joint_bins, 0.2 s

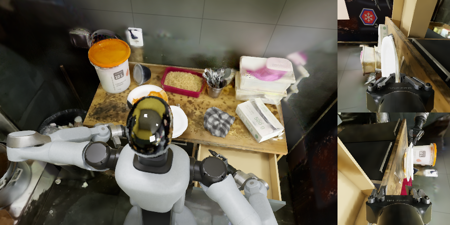R joints -159 49 76 131 -63 35 28, 223 -240 75, 67 68 -28, 20 20 96, 49. L joints 147 -5 -66 -130 38 -10 -15, 342 90 83, 47 -84 -26, -13 23 -97, 12. Camera -360 -113 1205, 58 10 -81, 16 -99 0

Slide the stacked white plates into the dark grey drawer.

131 120 130 129 136 128 120 124 129 140 131 129 127 135 123 0
